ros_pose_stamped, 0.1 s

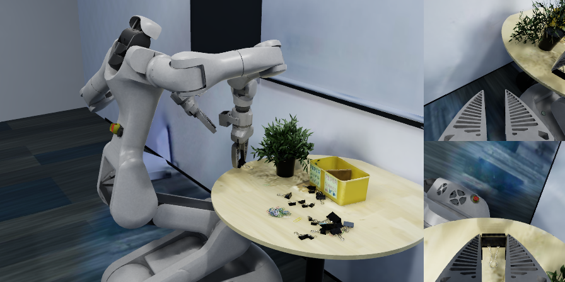R 272 141 49, 8 19 -98, 86 49 16, 51. L 277 394 112, 59 -26 -76, -40 -92 0, 40. Base. Camera -651 -1493 819, 41 84 -34, 90 -44 0
right_pose: {position: {x: 0.2717, y: 0.1406, z: 0.0486}, orientation: {x: -0.494, y: -0.863, z: -0.102, w: 0.015}}
right_gripper: {position: 0.0515}
left_pose: {position: {x: 0.2770, y: 0.3936, z: 0.1124}, orientation: {x: 0.919, y: -0.190, z: 0.338, w: 0.070}}
left_gripper: {position: 0.0396}
base: {forward: 0.0000, left: 0.0000, turn_left: 0.000}

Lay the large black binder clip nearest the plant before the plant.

right_pose: {position: {x: 0.2688, y: 0.1453, z: 0.0333}, orientation: {x: -0.491, y: -0.865, z: -0.099, w: 0.019}}
right_gripper: {position: 0.0455}
left_pose: {position: {x: 0.2769, y: 0.3936, z: 0.1123}, orientation: {x: 0.919, y: -0.190, z: 0.338, w: 0.071}}
left_gripper: {position: 0.0403}
